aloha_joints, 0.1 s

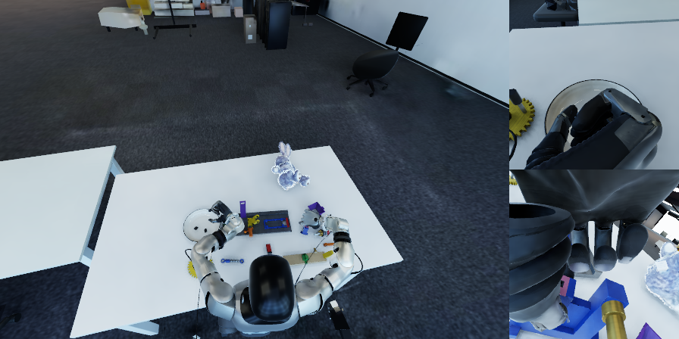R joints -60 -67 50 42 -86 -61 -38, 350 -240 61, 25 -10 -96, -33 -94 1, 29, tips 6 -76 135, 5 -117 133, 13 -77 86, 27 -80 86, 39 -82 70. L joints -68 40 -79 14 86 20 -84, 378 225 117, -10 91 -41, 99 10 -2, 41, tips 6 66 136, 2 120 134, 10 78 85, 25 81 82, 38 84 71. Camera -129 50 1011, 66 -4 -75, -4 -100 2
[-1.179, 0.697, -1.388, 0.244, 1.494, 0.353, -1.471, 0.50, 0.006, 0.066, 0.136, 0.002, 0.120, 0.134, 0.010, 0.078, 0.085, 0.025, 0.081, 0.082, 0.038, 0.084, 0.071, -1.039, -1.168, 0.865, 0.734, -1.497, -1.067, -0.672, 0.33, 0.006, -0.076, 0.135, 0.005, -0.117, 0.133, 0.013, -0.077, 0.086, 0.027, -0.080, 0.086, 0.039, -0.082, 0.070]

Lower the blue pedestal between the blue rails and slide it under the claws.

[-1.179, 0.697, -1.388, 0.244, 1.494, 0.353, -1.471, 0.55, 0.006, 0.067, 0.136, 0.002, 0.120, 0.134, 0.010, 0.078, 0.085, 0.025, 0.081, 0.082, 0.038, 0.084, 0.071, -1.039, -1.156, 0.874, 0.749, -1.510, -1.065, -0.686, 0.38, 0.006, -0.076, 0.135, 0.006, -0.117, 0.133, 0.013, -0.077, 0.086, 0.028, -0.080, 0.086, 0.039, -0.082, 0.070]
